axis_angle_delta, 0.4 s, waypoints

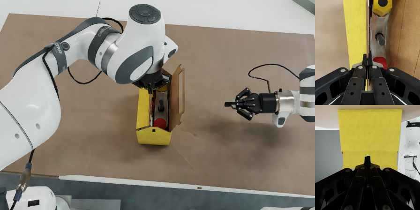R 423 -250 142, -2 98 -19, -100 -2 0, 0. L 408 42 240, 2 -2 -100, 2 -100 2, 4. Camera 8 1 965, 43 2 -90, 7 -100 2

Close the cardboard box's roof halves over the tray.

right position: 0.0 0.0 0.0
left position: 0.0 -1.3 -1.4; rotation: 0.79 0.54 0.28 1.7; gripper: 1.7
